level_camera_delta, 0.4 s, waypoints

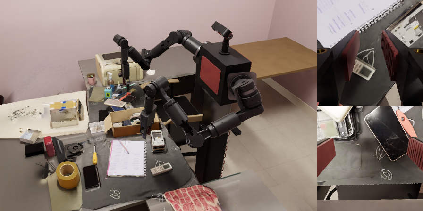R -238 1136 1884, -2 100 2, -35 -3 94, 86. L -69 1069 1277, -9 96 25, 52 -17 83, 28. Camera 1282, 0 56 83, 100 0 0

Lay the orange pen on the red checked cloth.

R500500500500500500500 L386566604501541519501
